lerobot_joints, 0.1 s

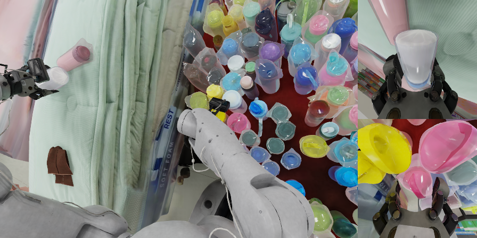R joints 14 -117 -41 -55 85 55 32, 347 159 128, -1 -1 -100, 5 -100 1, 88. L joints 98 64 -28 -71 39 -41 55, 309 687 503, 41 12 -90, -77 -49 -41, 68. Camera 359 -92 977, -1 47 -88, 37 -82 -44
{"right_j1.pos": 14.4, "right_j2.pos": -117.1, "right_j3.pos": -40.8, "right_j4.pos": -55.1, "right_j5.pos": 84.7, "right_j6.pos": 55.4, "right_j7.pos": 31.9, "right_grip.pos": 73, "left_j1.pos": 98.3, "left_j2.pos": 64.4, "left_j3.pos": -27.7, "left_j4.pos": -71.4, "left_j5.pos": 38.8, "left_j6.pos": -41.5, "left_j7.pos": 55.0, "left_grip.pos": 57}

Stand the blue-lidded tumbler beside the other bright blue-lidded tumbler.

{"right_j1.pos": 16.0, "right_j2.pos": -116.7, "right_j3.pos": -40.0, "right_j4.pos": -56.0, "right_j5.pos": 85.0, "right_j6.pos": 55.8, "right_j7.pos": 32.4, "right_grip.pos": 73, "left_j1.pos": 97.0, "left_j2.pos": 65.5, "left_j3.pos": -26.8, "left_j4.pos": -67.6, "left_j5.pos": 42.1, "left_j6.pos": -44.3, "left_j7.pos": 59.5, "left_grip.pos": 40}
